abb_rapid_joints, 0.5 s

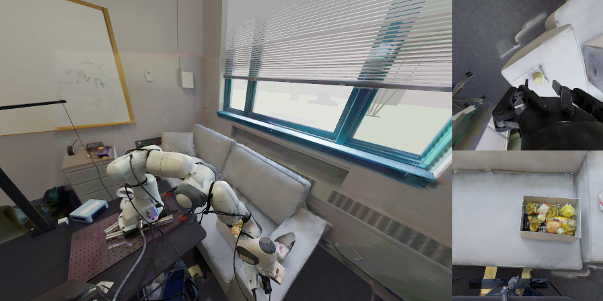R joints -62 79 2 -73 4 159 -31, 341 -610 134, 10 -8 -99, 60 80 0, 62. Camera -73 -677 1075, 62 64 -45, 74 -67 6
MoveAbsJ [-62.4,78.7,1.9,-72.8,4.5,159.3,-30.6], vmax, fine, tool0;
g_MoveTo 62.2;

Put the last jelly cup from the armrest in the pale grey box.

MoveAbsJ [-62.2,79.2,2.0,-71.7,6.0,158.9,-33.1], vmax, fine, tool0;
g_MoveTo 62.3;
